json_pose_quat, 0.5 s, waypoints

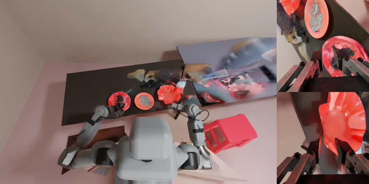R 516 -266 100, 59 22 -78, 81 -13 58, 31. L 453 187 161, 58 -40 -71, -58 40 -71, 21. Camera -119 34 1328, 52 2 -85, 4 -100 0
{"right": {"position": [0.516, -0.266, 0.100], "rotation": [0.132, 0.685, 0.647, 0.307], "gripper": 0.031}, "left": {"position": [0.453, 0.187, 0.161], "rotation": [0.177, -0.429, 0.818, -0.340], "gripper": 0.021}}

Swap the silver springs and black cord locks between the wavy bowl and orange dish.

{"right": {"position": [0.507, -0.201, 0.118], "rotation": [0.125, 0.627, 0.710, 0.296], "gripper": 0.032}, "left": {"position": [0.453, 0.200, 0.171], "rotation": [0.178, -0.429, 0.818, -0.339]}}
